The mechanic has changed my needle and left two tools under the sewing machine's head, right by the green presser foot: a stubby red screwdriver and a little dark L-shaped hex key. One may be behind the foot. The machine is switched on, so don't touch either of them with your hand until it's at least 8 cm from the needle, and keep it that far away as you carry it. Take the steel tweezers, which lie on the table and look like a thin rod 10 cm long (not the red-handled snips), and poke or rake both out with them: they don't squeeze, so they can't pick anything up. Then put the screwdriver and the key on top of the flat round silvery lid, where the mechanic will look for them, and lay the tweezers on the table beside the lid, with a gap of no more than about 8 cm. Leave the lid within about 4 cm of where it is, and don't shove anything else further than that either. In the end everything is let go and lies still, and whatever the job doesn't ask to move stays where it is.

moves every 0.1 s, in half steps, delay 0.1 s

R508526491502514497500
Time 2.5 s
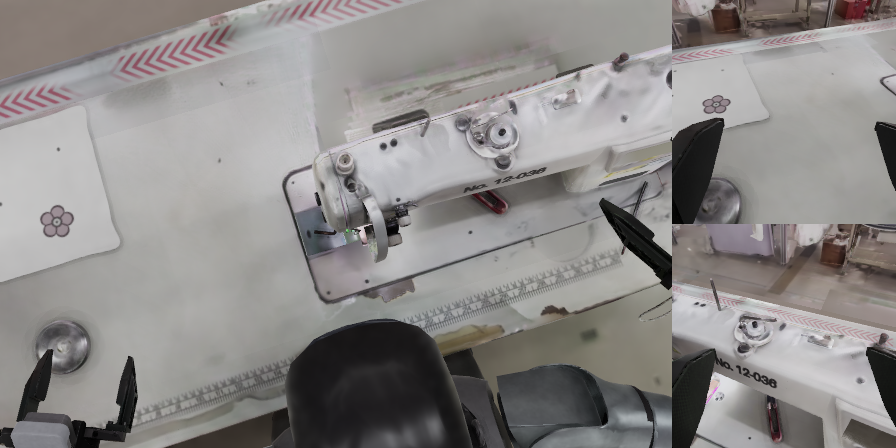C580 R564647287438529573577503564082e592663228 L433691248509526596600498491082e466700192

R518550481504528491500
R520568475505536486500
R520572475503536482500e464554429
R521572476503536482500e453554421
R520568475505536482500
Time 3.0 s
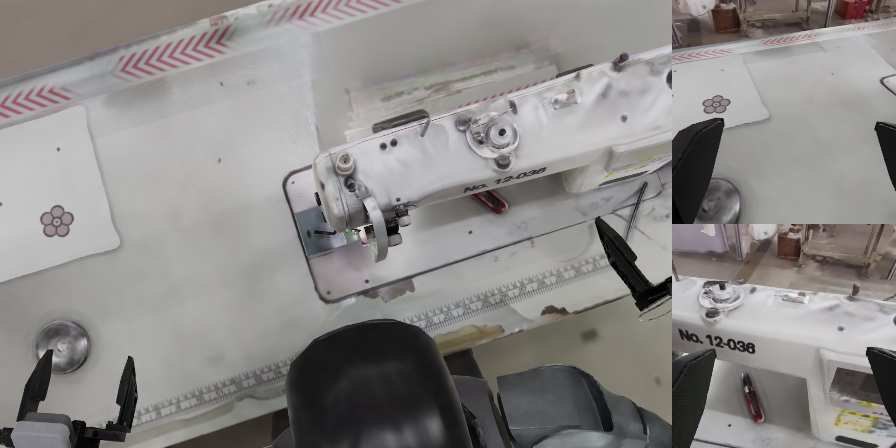C580 R569659283459530586590498544082e587673219 L433691248509526596600498491082e466700192

R518566478508534481500
R525572481505538482500
R517546490500524486500
R508534496512520494500
R509538504520524499500
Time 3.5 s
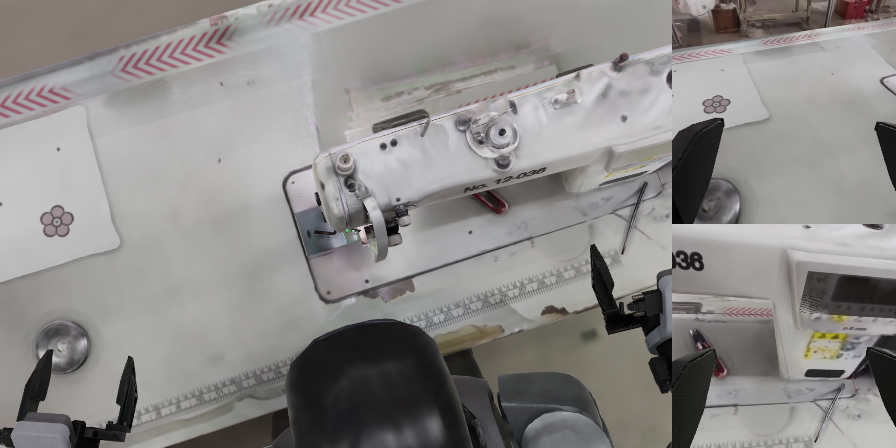C580 R575675277486537592597487520082e569669194 L433691248509526596600498491082e466700192

R508538498513520499500
R513546502506522502493
R524562497499526502493
R522562496496526502500
R526570498491524503493e503528507
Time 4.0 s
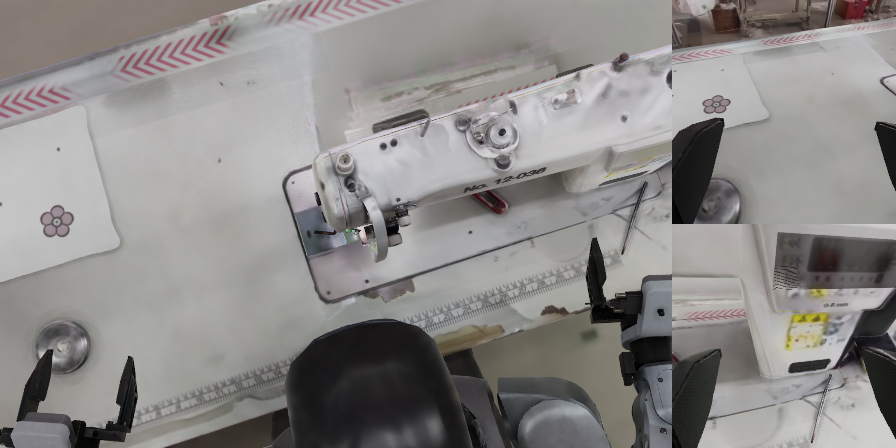C580 R579685278504530595599487500076e564663190 L433691248509526596600498491082e466700192

R528572502488524506493e515526513
R527568504490524508500
R527568504489524509492
R527568504489522509493
R527564504489520509500
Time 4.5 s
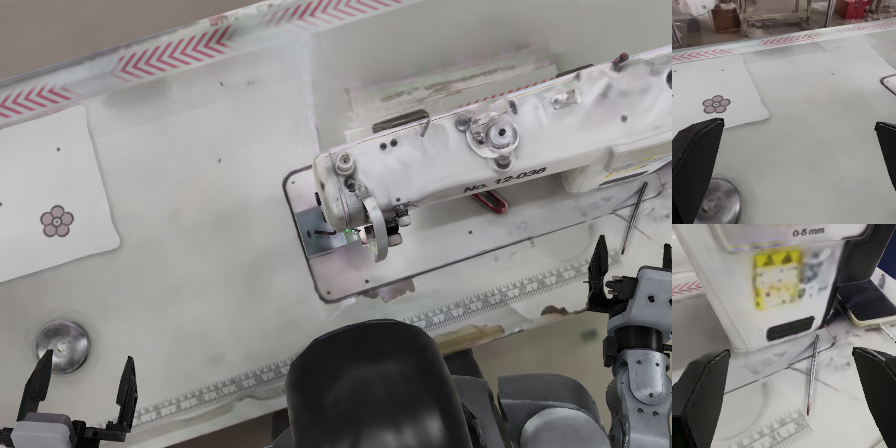C580 R585700279519536591598494482065e565672193 L433691248509526596600498491082e466700192

R517542500491514506500
R513534499492512504492
R510530502495510504492e512508511
R509528504495510504500e514508512
R510522502496508502500
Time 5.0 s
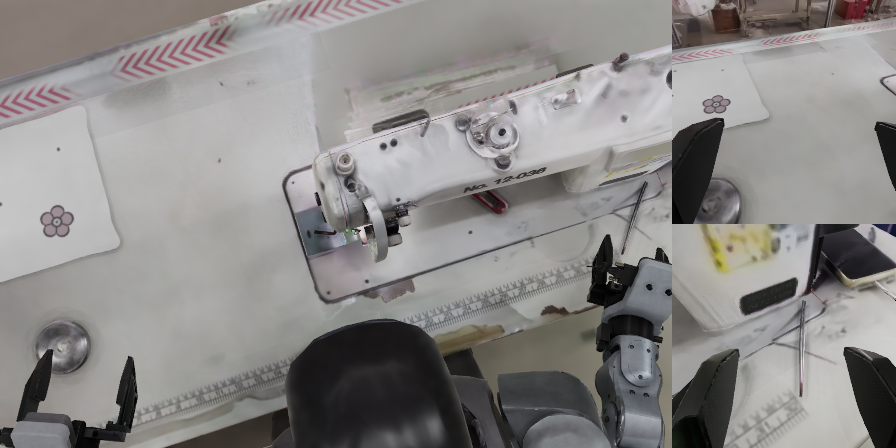C580 R589710280527543586596498471056e567678197 L433691248509526596600498491082e466700192

R506516502498506503500
R506514502498504503500
R503512502498504503500
R503510502499504502500
R503510502499504502500
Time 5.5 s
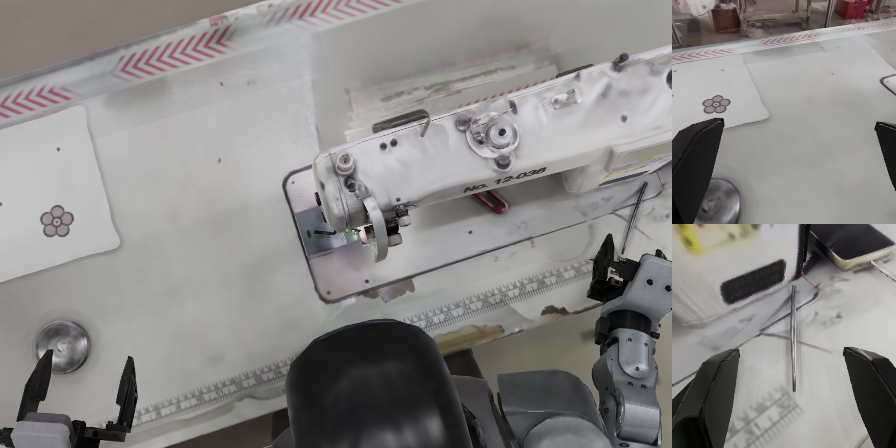C580 R591715281530545584594500466056e568680199 L433691248509526596600498491082e466700192

R503506502
hold
hold
R497496501
R496496502
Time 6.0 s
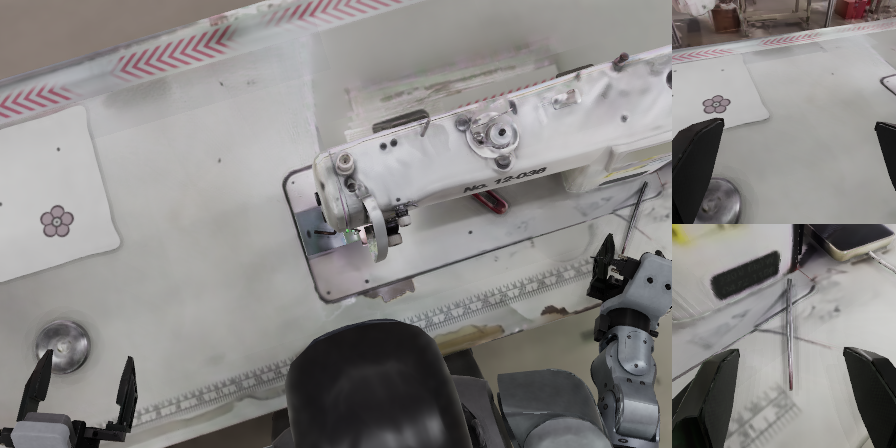C580 R592717281531546583594500465056e568681199 L433691248509526596600498491082e466700192

R496496502
R496496502
hold
hold
hold
hold
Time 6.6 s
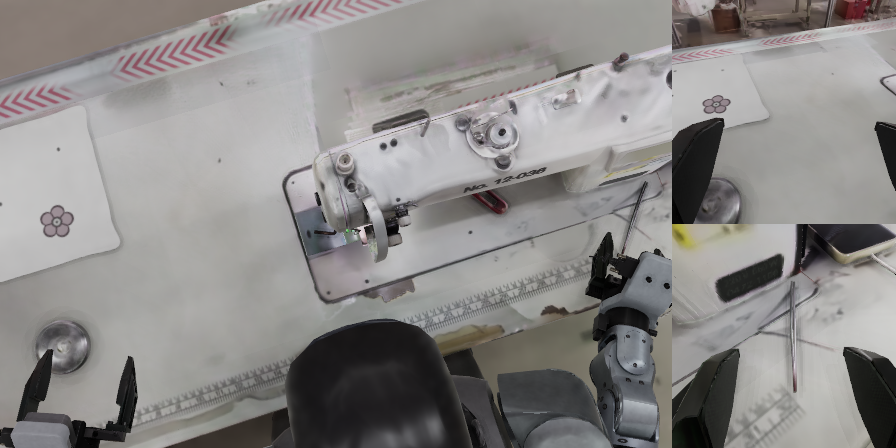C580 R591716281531546583594500465056e568681200 L433691248509526596600498491082e466700192

R505512506500502500473
R509524511500504500473
R511530512498504499485
R512524508
R510520507
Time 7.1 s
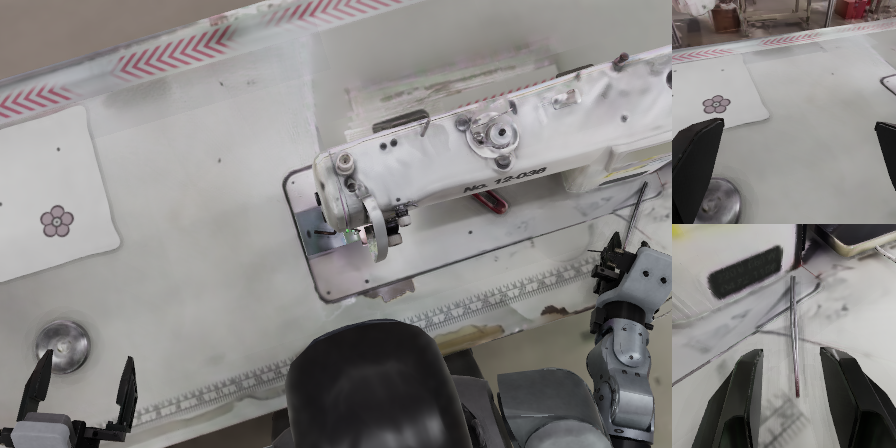C580 R592720283532546583593501464030e568684202 L433691248509526596600498491082e466700192

R507512507
R504512505501502498500
R502514504
R502516504
R503514502
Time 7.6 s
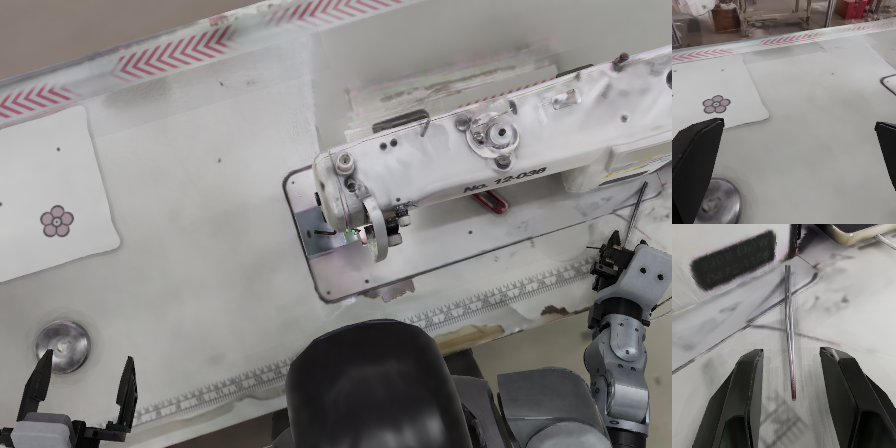C580 R593723284534547582592500462030e568686203 L433691248509526596600498491082e466700192

R501508503
R499506502
R498506499499500502471
R498504499499500502471
R497506501499498502486
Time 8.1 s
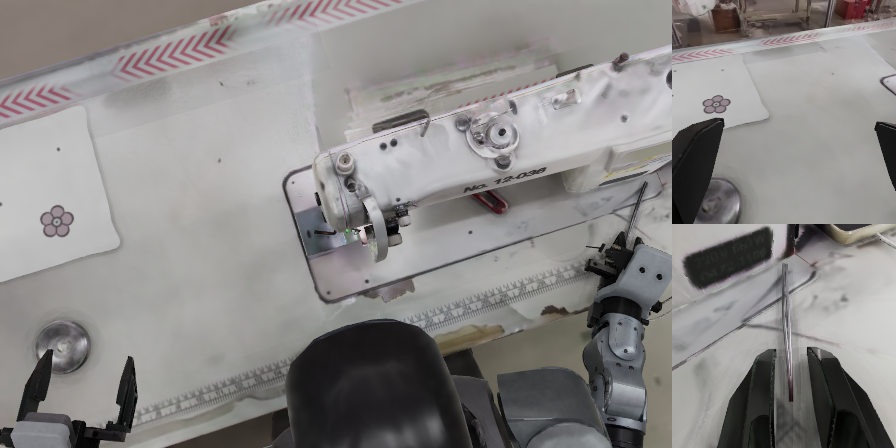C580 R594724284534545582592500462009e568686204 L433691248509526596600498491082e466700192

R497506501
R498506499
R499506497
R499504497
R499504497
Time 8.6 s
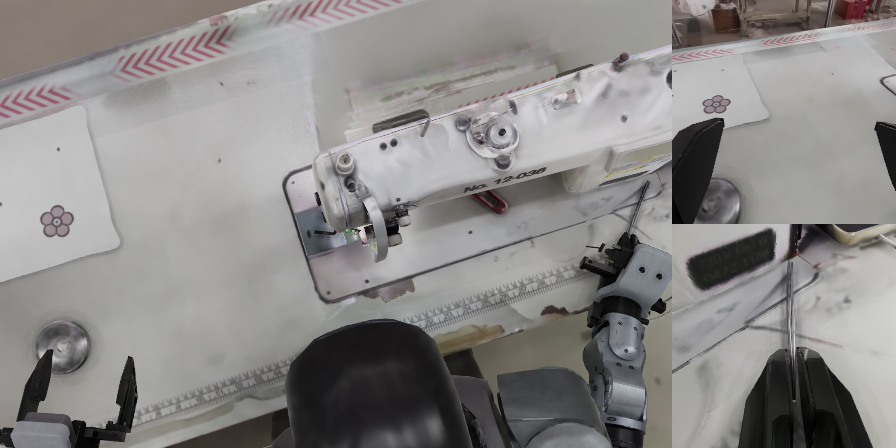C580 R594724285533545583593500462004e568686204 L433691248509526596600498491082e466700192

R499504497
R499504497
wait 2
R495492494 L506502502500504500500
R489482488500496500498 L513506502499508502500
R485474487500494500498 L518508503499512502500
R485466490502494501498 L518508503499512502500e504484473
R485464497506494502498 L513506502499510502500e503480468
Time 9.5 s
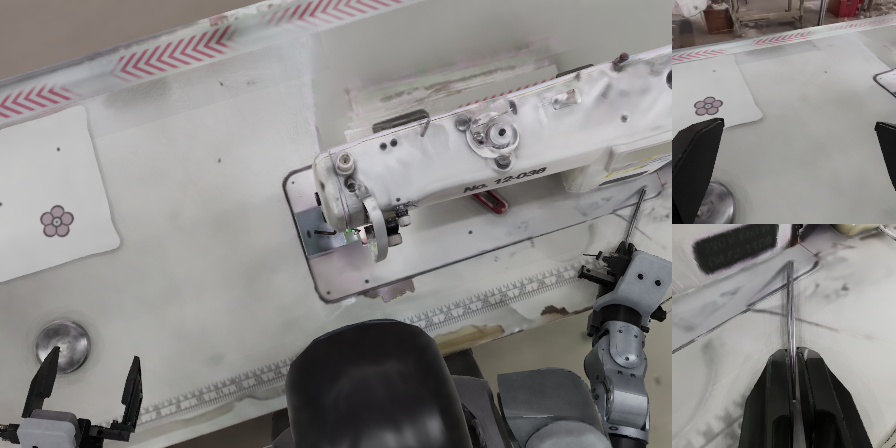C580 R592723281531549581594499465004e568684201 L435692248513527596599499487082e466700192

R481464499507492500498 L519504504500514500493
R478466500508488498498 L523502509502516501493
R472468498508486498498 L525506505501518503500
R477472501508488498498 L519506504499514502500e499480477
R476474503508488498498 L516506501498512503500e498476472
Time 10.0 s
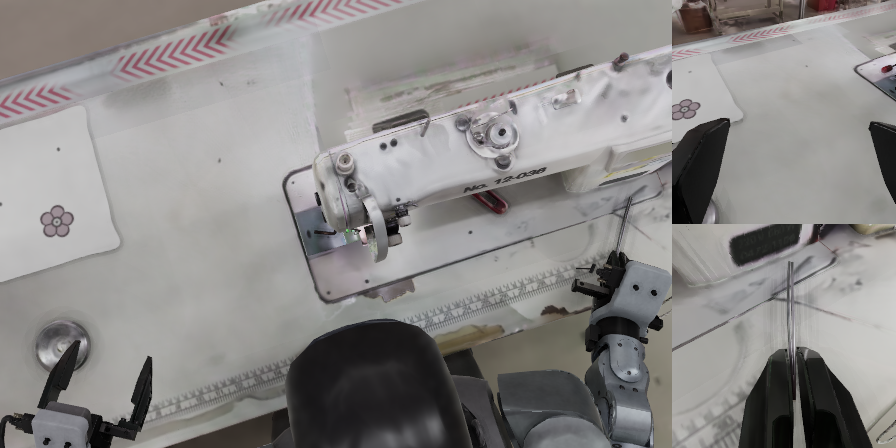C580 R588720278525551583596500471004e567679198 L439693249522528593597499477075e467698188

R473476501508484498498 L518502503500512500500
R470476498508482498498 L515500506503512502500
R468476497508482498498 L515502503502510501500
R468476497508482498498 L516504501499510502500e495482482
R474478502508486498498 L512504501499508502500e495478479
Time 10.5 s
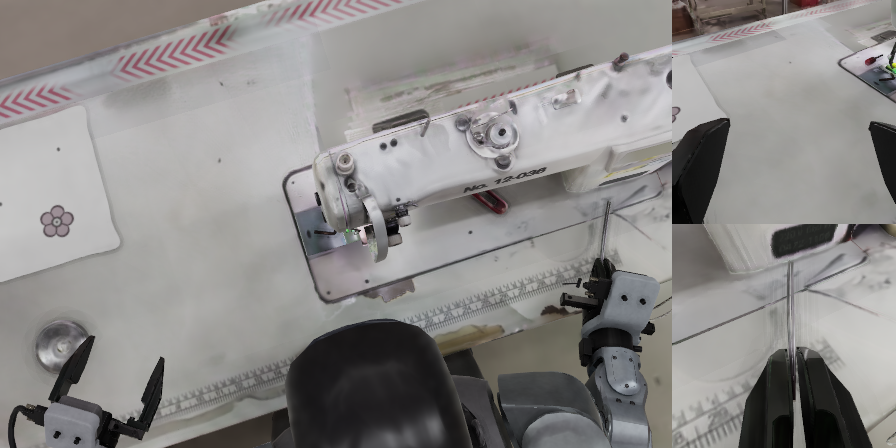C580 R582719276515551585598501482004e566676195 L442695249529529591595500469075e466695184

R473478503508484498498 L515502503500512500493
R469478503508478498498 L518502505502514501493
R466478501507474497498 L522506503499514502500
R470478501507476497498 L519506501499512502500
R469480503507474497498 L520508502498514503500e490480486
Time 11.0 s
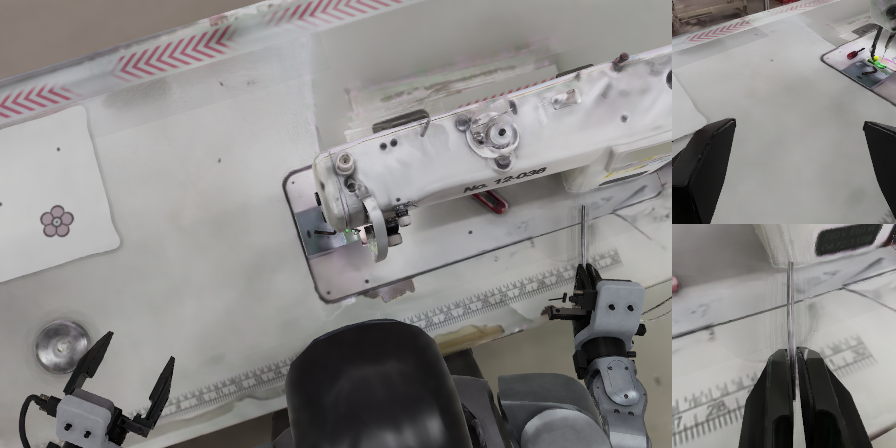C580 R576718274503551586600501496004e566672194 L446696250537530588592500462069e465692182

R466480503508470498498 L525510503499518504500e487478486
R464482502508468498498 L527508504501518503500
R466486501506468499498 L527506507502520501492
R464484502506466499498 L528510505498520503492
R469486503506470499498 L525510503498518503500e483484496
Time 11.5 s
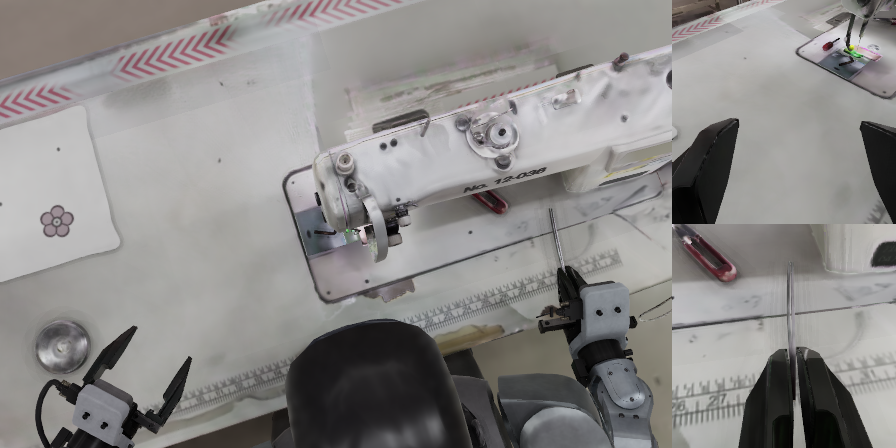C580 R569717273483550585598501519004e568670194 L451698251547532582587501450064e464690181

R469486503507468500498 L527510504498518503500e483482493
R466486503508464498498 L529510503499520502500
R472484505508468498498 L524506504500518500500
R472484505508468498498 L525508503499518502493
R468484504507466500498 L527510504498520503493
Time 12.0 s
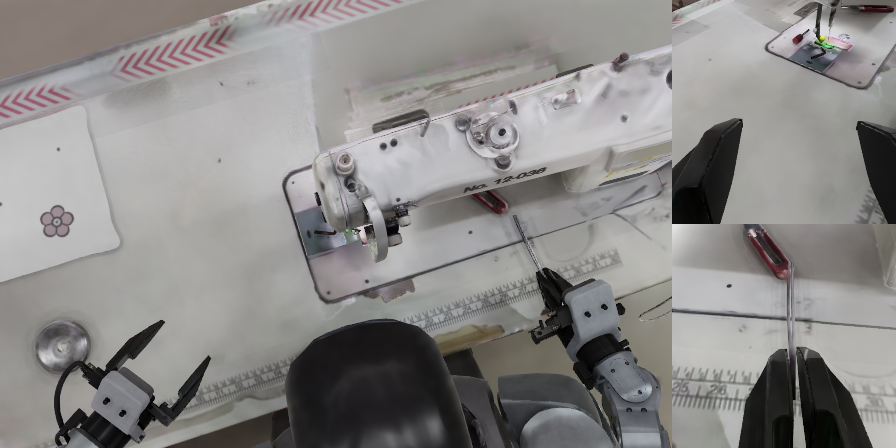C580 R562717272463550578591502542004e572669196 L457701251558534574579501438060e460687181

R471484507507470500498 L525510503499518504500e480484501
R471486504507472500498 L525508503499518504500e476480500
R468486504507470500498 L527508504499518502500
R468486504507468500498 L525506505500516500500
R466486501507468500498 L524508504500516500493
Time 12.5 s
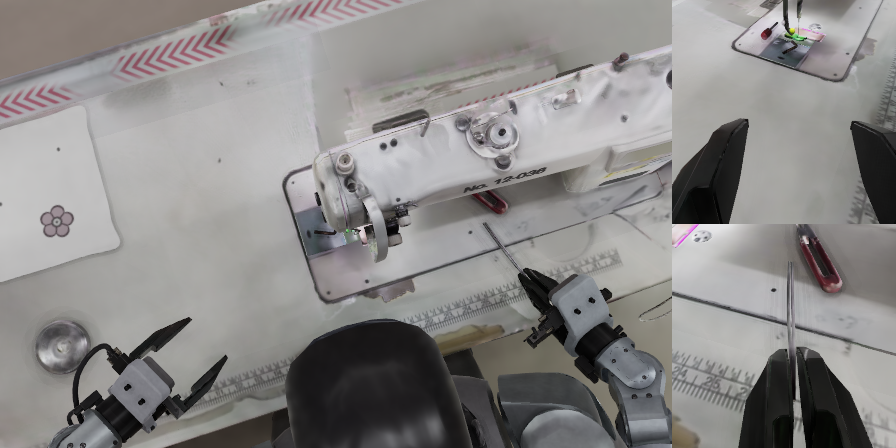C580 R556716271446550568579502561004e577669200 L463703252567537564569501427055e456685182

R464488499507470500498 L524510504499518502493
R462488498506468502498 L524510504499518504500e476490510
R462488498506468502498 L524510504498518503495e474486509
R461488497506470502498 L522508503499516502500
R461488497506472502498 L522506503500516500500
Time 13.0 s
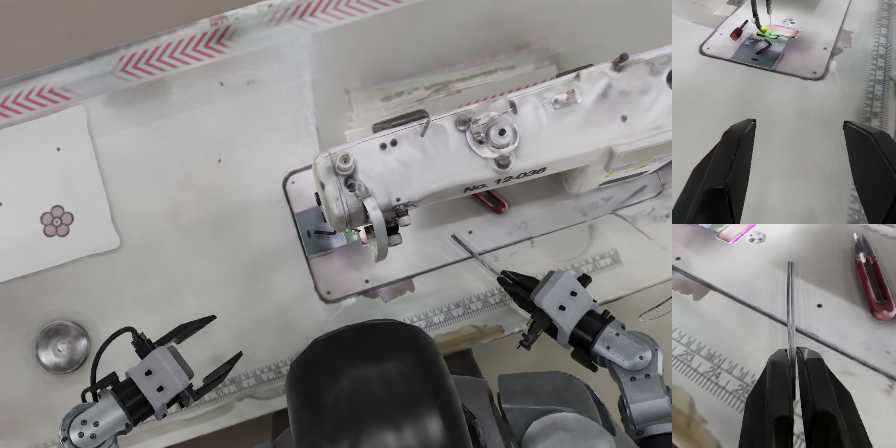C580 R549716270433551554563502577004e581670204 L468706253574540554558501419046e452685184

R467488499508476503498 L518504503502512501500
R466488496506478502498 L516506501499512502500
R465488495506476502498 L517506504499512502500
R460488494506474502498 L519506504499514502500e478492514
R460488494507474505498 L518508503498514503500e478490514
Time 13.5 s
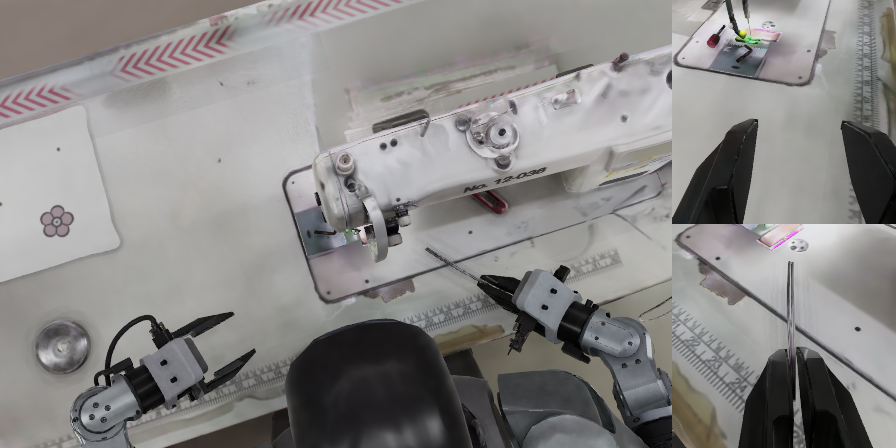C580 R542716269425551542549501587004e583671208 L472707253579540546550501413045e450685187

R460488492505476503498 L518506503499512502493
R460488492505476503498 L518502505501512498493
R458488490505476503498 L517504504502512501500
R458488490505478503498 L515506503501512503500
R462490491505480503498 L513506502499510502500
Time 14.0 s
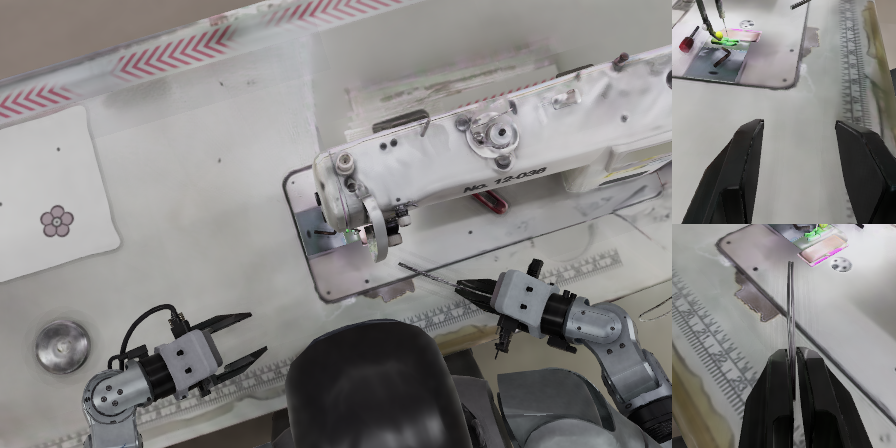C580 R535716267419550529534501594004e585673213 L476709254583542538541500409038e447685190

R462490491505480503498 L512504504499510502500
R462488491505480503498 L512506504499510502500
R459488489505478503498 L513506502498512503500e483494517
R459488489505478503498 L513508502498512503500e483494517
R460490487504478505498 L515506503499510502500
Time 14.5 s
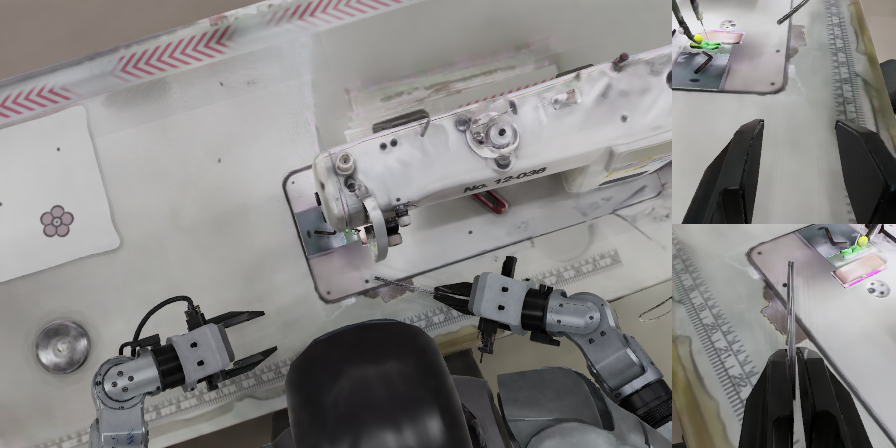C580 R528716265416551518521501598004e586675217 L479711254585544530533499406038e445685193

R463490487504478505498 L515502506501510498493
R463488487504478505498 L514504505502510501493
R465488488505480503498 L510504502501510503500
R466488489504482505498 L512504501499510502500
R469490488504484505498 L509504501499508502500
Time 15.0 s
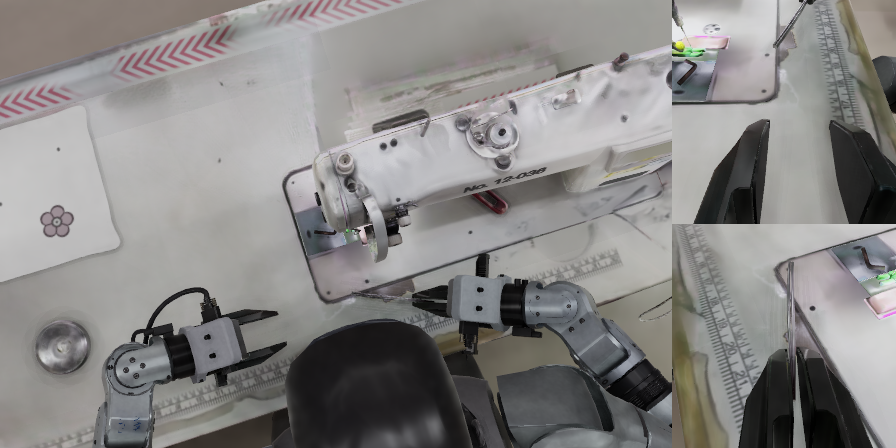C580 R522716262414550506508501600004e587678223 L483712254587544524527499404032e443686196

R471490490504484505498 L508504503499508502500
R475488490505486503498 L506504502501506503500
R478488492505486503498 L505502503501506503500
R478488492504488505498 L504502501e490492510
R477488494504488505498 L505500503499506502500e489492512
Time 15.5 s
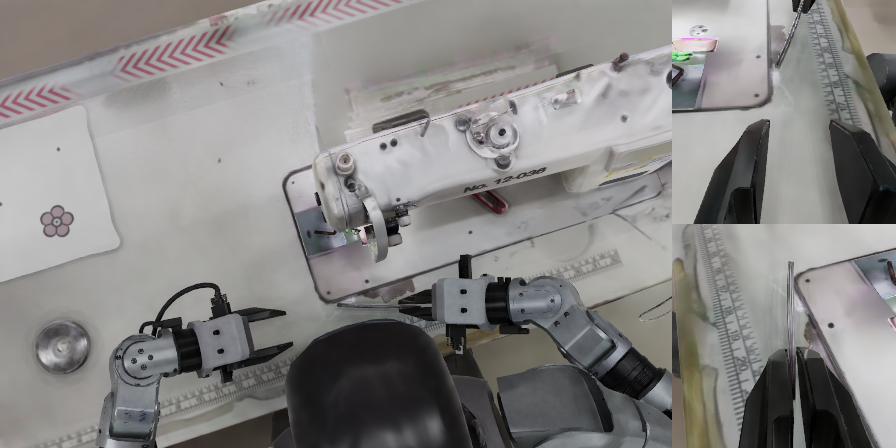C580 R518716261414550499500502600004e587680226 L485713254587545519522498402032e442686198

R480488494504488505498 L505500503
R480488494504490505498 L507496505
R482488495505490506498 L505498503500504500500
R482488495507490505498 L504498505
R482486495505490506498 L505498503
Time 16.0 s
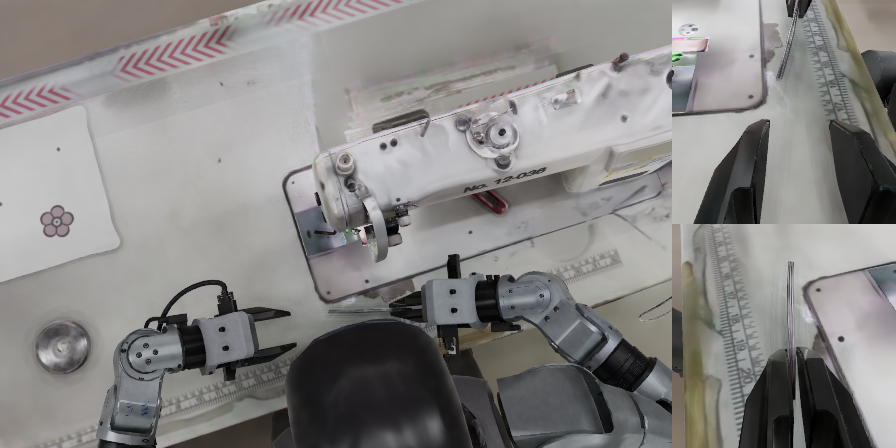C580 R515716260414550494494502600004e586682229 L486714254588545515518497402032e441686200

R482486495504490505498 L502500504502504501500
R482486495504490505498 L504500505
R482486495505490506498 L504500505
R482488495505490506498 L505500503502504501500
R481486496505490506498 L504498505
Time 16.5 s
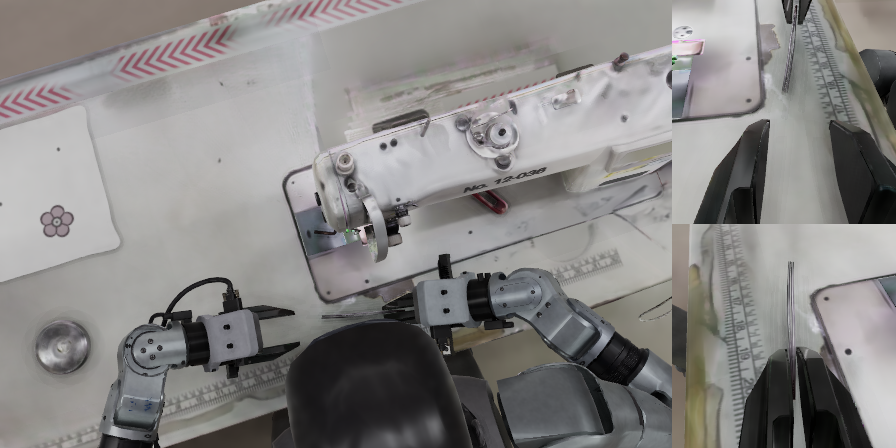C580 R513716259414550490490502599004e585683232 L487714254588545513516497401032e441687201

R481488496504490505498 L504498505502504501500
R485488497504492505498 L502498504
R488486496505494506498 L502498504
R490486498505496506498 L499498504
R490486500505498506498e503494509 L499496504e494494505
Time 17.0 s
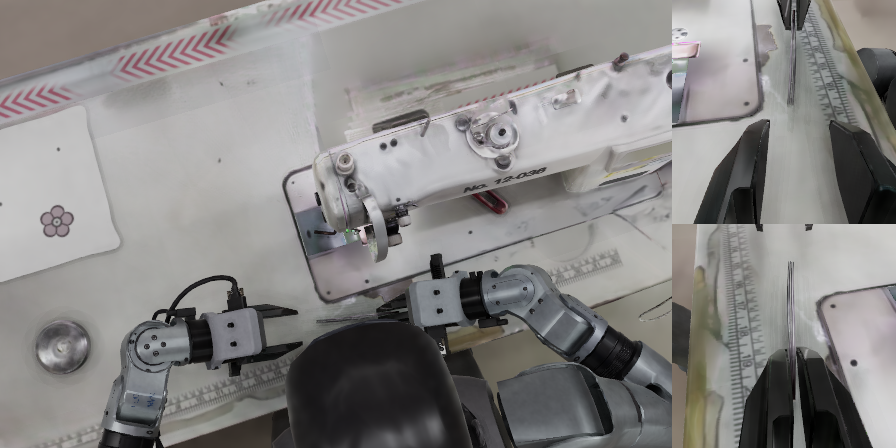C580 R512716258415551487486503599004e585684234 L488715254588546511514497401032e441687202

R490486500505498506498e503494509 L499496504e494494505
R490484500505496506498 L499494504
R490484498503496507498 L499496504
R496492499 L501496503
hold
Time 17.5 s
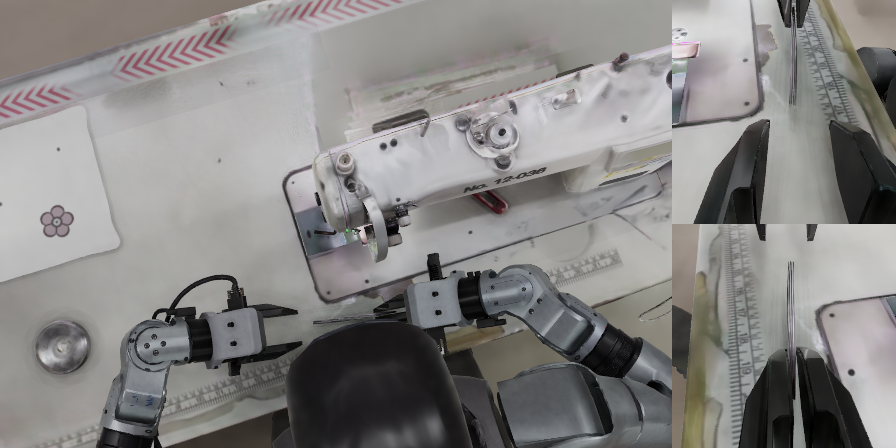C580 R511715258414549486485501599004e585684235 L488715255588546511514498401032e440686203

hold
hold
hold
L507502500500500500494
L515506503500500500494
L518508503
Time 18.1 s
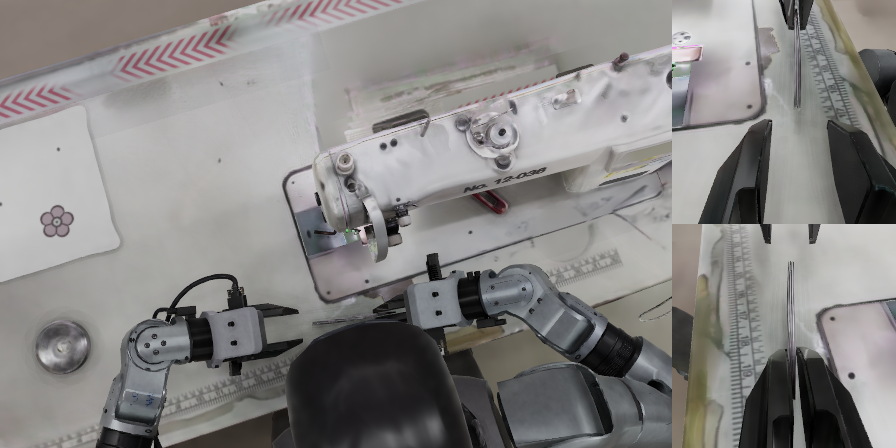C580 R510715258414549486484500599004e585684235 L488714255588546512514498401028e440686203

L519510501
L517508500
L516508501
L514508500
L514506500
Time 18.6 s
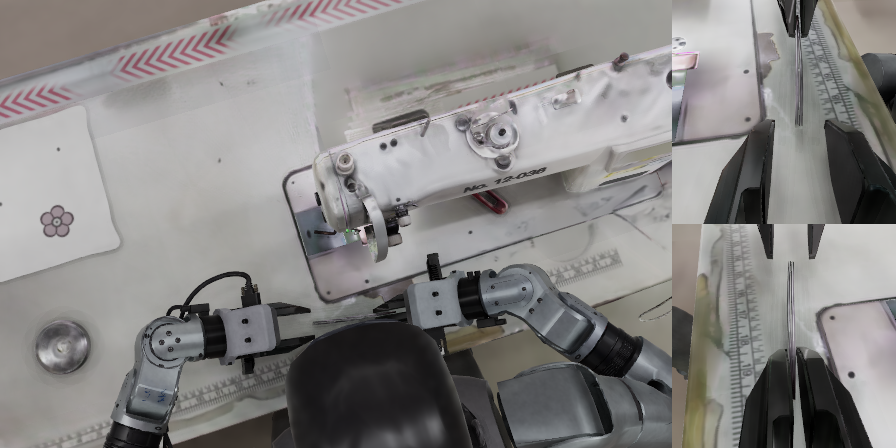C580 R510715258414549486484500599004e585684235 L492715256588546512514498401026e441688204

L510506500
L510504500500500500495
L510504500500500500495
L512504501
L512504501
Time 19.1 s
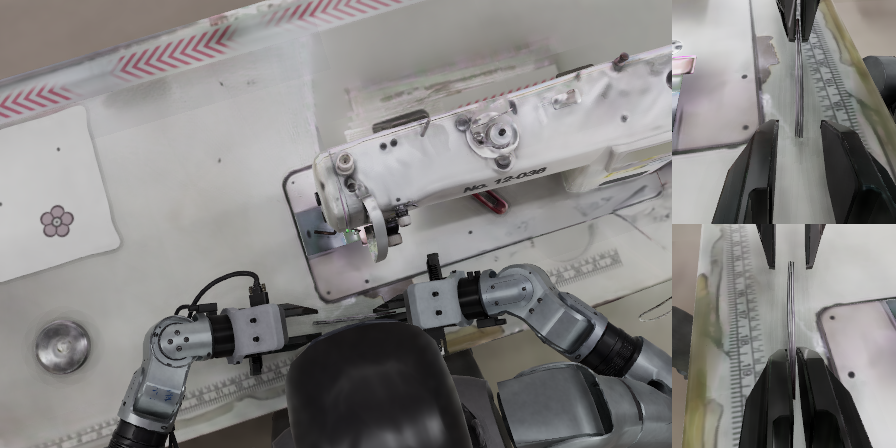C580 R510715258414549486484500599004e585684235 L494716256588545512514498401022e442689205

L512504501
L513504499
L513504499
L513504499
L512504501
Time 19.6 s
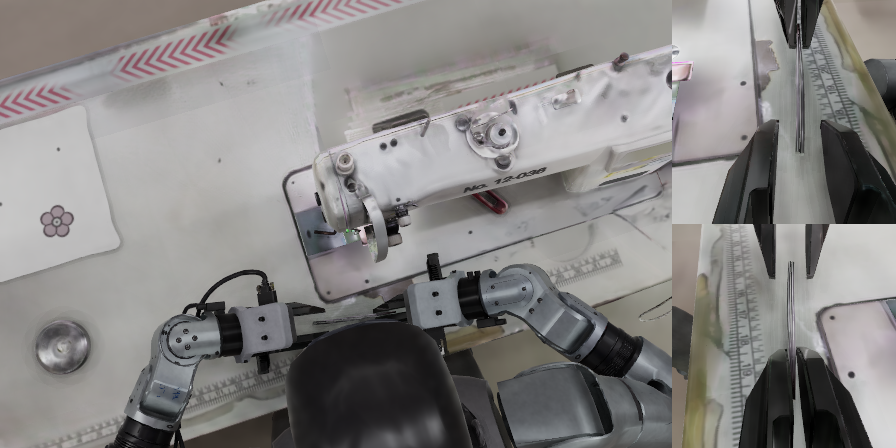C580 R510715258414549486484500599004e585684235 L496716256588545512514498401022e442690206

L510502500
L508502498
L506502499
L503502499500500500478
L503502499500500500478
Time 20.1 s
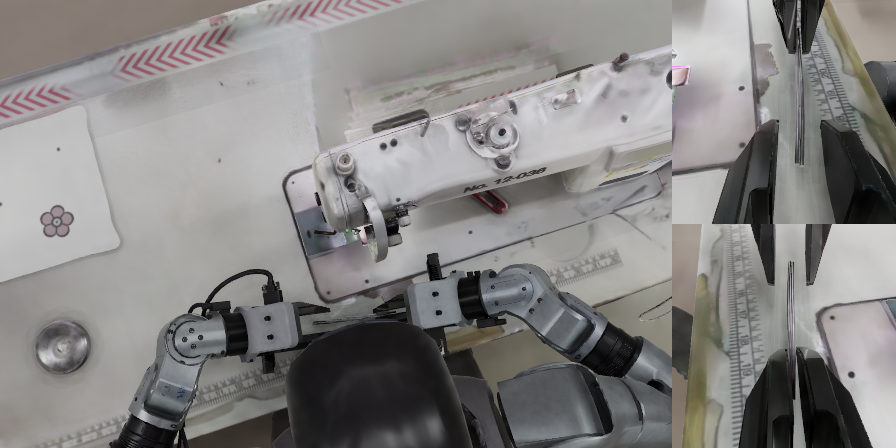C580 R510715258414549486484500599003e585684235 L497716257588546512514498401015e442690206

L503502499500500500491
hold
hold
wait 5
R498498499502500501528
R497498501502500501528
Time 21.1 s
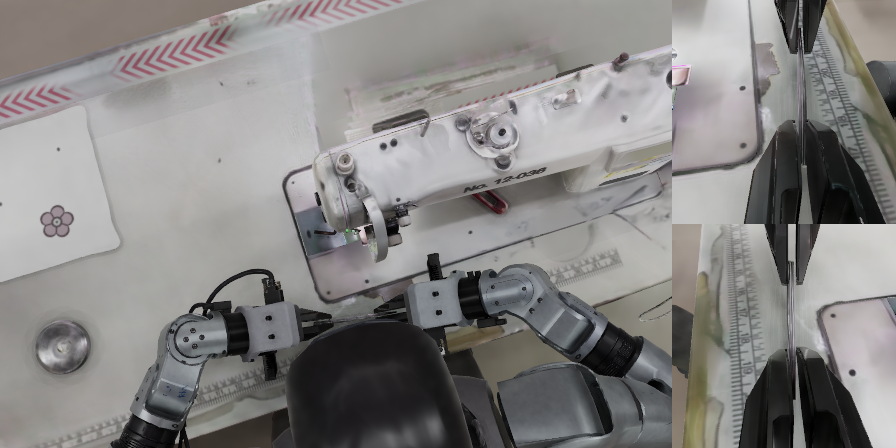C580 R511715258414549486484500599007e585684235 L498716257588546512514498401005e442691206

R498500499500500500519
hold
hold
hold
hold
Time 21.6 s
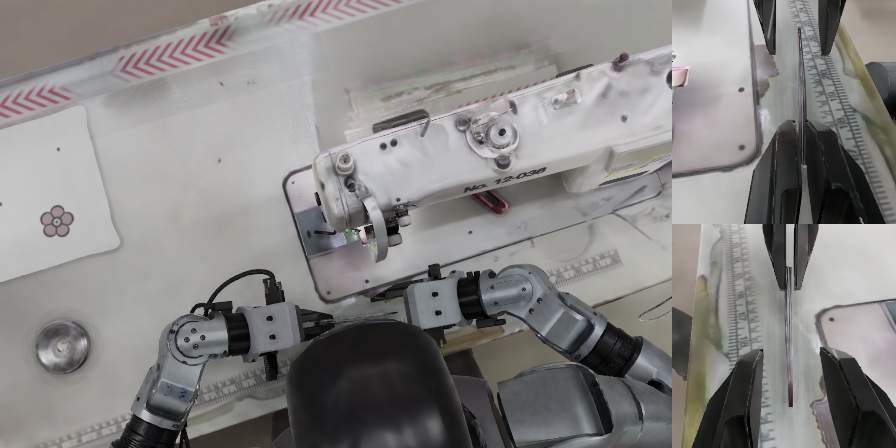C580 R510715258414549486484500599030e585684235 L498716257588545512514498401005e443691206

R512498501 L486500503
R520494502 L475500507
R527492507 L467500509
R529490508501500503500 L466500511499498502496
R530490509 L465498512
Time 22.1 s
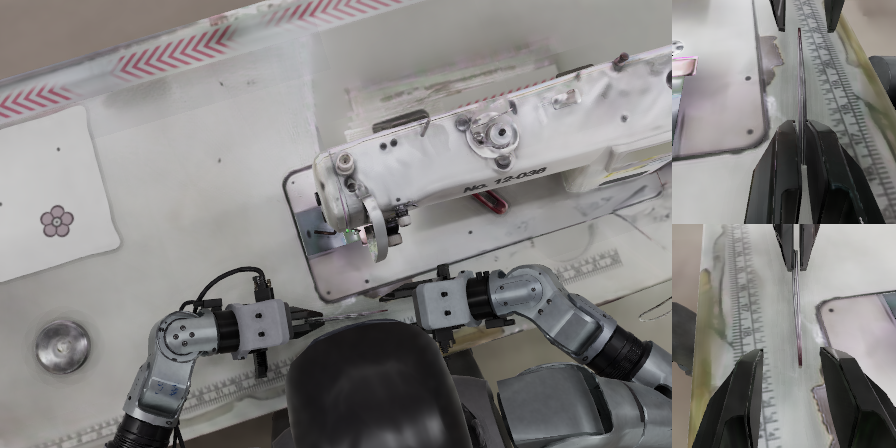C580 R513714258414549487485500599030e587682233 L494717257588546512514498401005e442690206

R524492507 L473498511
R523492509499502504500 L479498517
R526492508500502507500 L480500525499500502496
R530492509499502509500 L480500530
R529490510499502509500 L481502528499498502496
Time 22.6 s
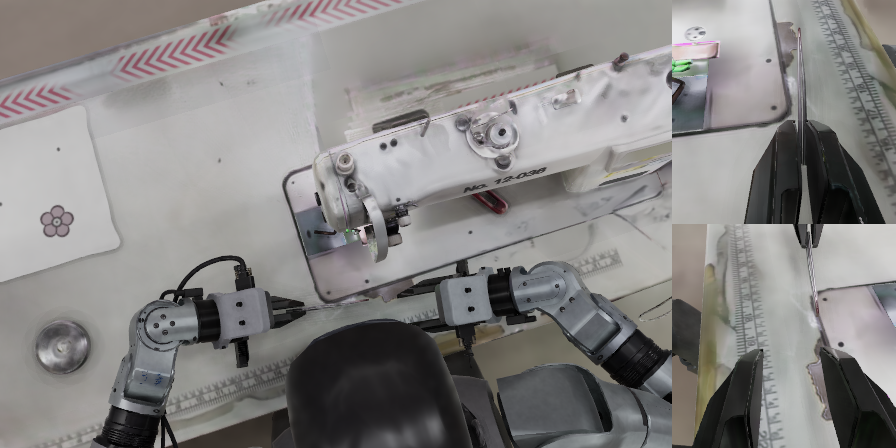C580 R519713259412546487485500599030e588679231 L489716261587548512514499401005e441689209

R531488512499504509500 L482504526
R523490509500504507500 L485504521499498502496
R520492509500504507500 L487504523
R518494510500502507500 L486504527498500503496
R520494509499504509500 L486504531
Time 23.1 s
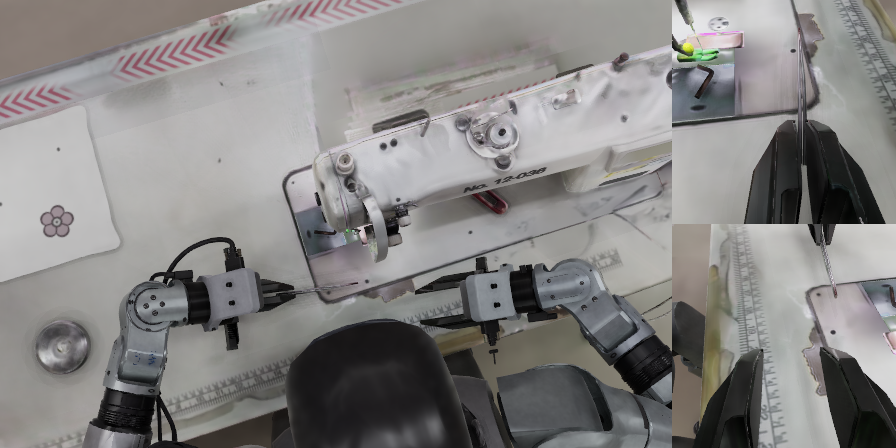C580 R524711260410541488486499599030e588677228 L486717266586549512515498401005e441690213

R522494508499504509500 L486506531498498503496
R523492509499504509500 L486508531
R523492509500504507500 L484506533499496504496
R523492509500504507500 L483506532e493488527
R519494508498504506500 L486504527e493486524
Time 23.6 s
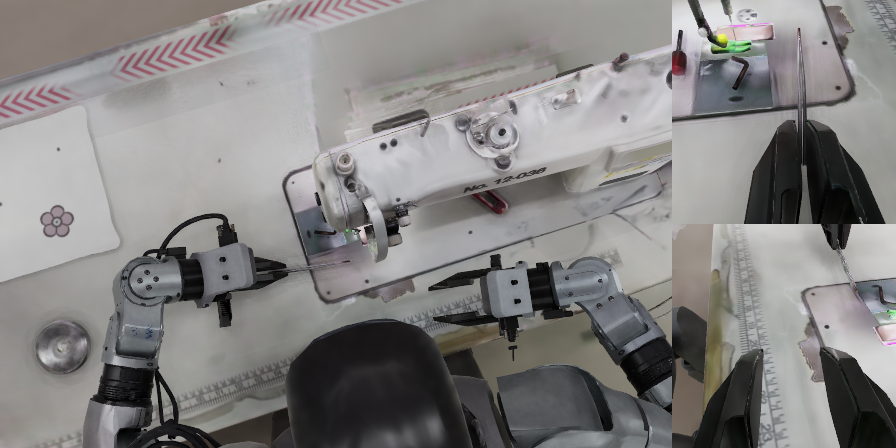C580 R528710261407536488487499599030e588677227 L483718273585551512515498401005e441691220

R518494510498504506500 L490504525499498502496
R517494507499504504500 L493502524
R517494507501504506500 L492500526500496500496
R516494509501504506500 L490502525
R516496509499504504500 L491502523501496503496
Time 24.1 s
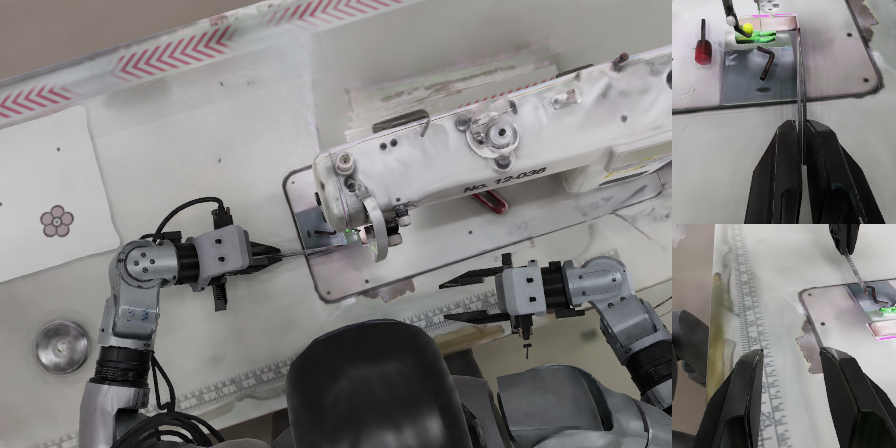C580 R530709262406532489489500599030e588678226 L481719278585552513517497401005e441690224

R514496507 L492500522
R513496506499502504500 L492500519
R512496508 L493500517e495488514
R512496508e507488507 L493500517e494486513
R510496507501504503500e509484508 L496496517
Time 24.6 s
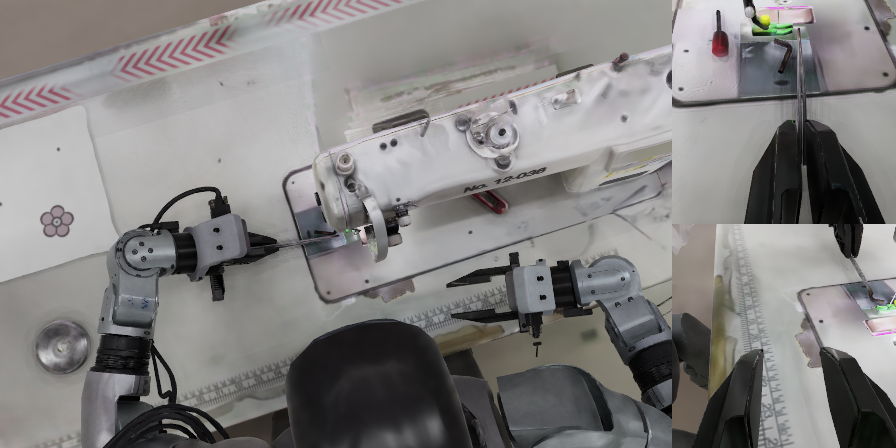C580 R532709262405530489489500599030e588678226 L480720281584553513518497402005e441689227

R511496505 L496498517503496499496
R510496507499504504500 L494496515
R511498505 L496494517
R511498505 L495494518
R511496505501504503500 L496496519
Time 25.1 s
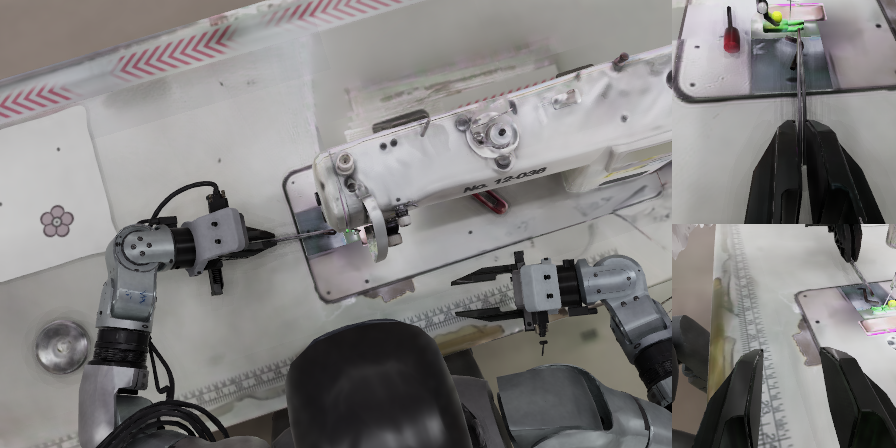C580 R534708263405528490490500599030e589676227 L479721283583553514519497402005e441688229

R510496507 L495496518502498501496
R512496508e506488509 L494496515e496488512
R513498506e506486512 L494496515
R511498505499502502500 L495496514
R508498506 L496494512
